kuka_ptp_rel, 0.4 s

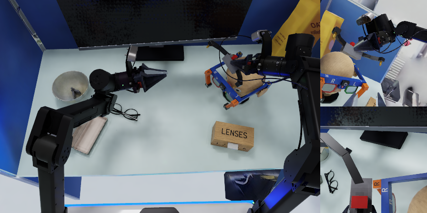R joints -11 106 98 -44 -51 -11, 472 -261 255, 53 68 -51, 47 -73 -49, 22. L joints -19 124 78 75 64 -54, 425 -23 262, 6 -98 21, -88 5 47, 22. Camera -4 -5 864, 46 -1 -89, -2 -100 0

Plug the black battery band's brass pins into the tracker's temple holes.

R: PTP_REL {A1 -6.66, A2 14.19, A3 21.56, A4 -9.31, A5 8.79, A6 -17.67}
R: GRIP(0.0)
L: PTP_REL {A1 -0.08, A2 0.04, A3 0.06, A4 -0.11, A5 0.61, A6 -0.21}
L: GRIP(22.3)
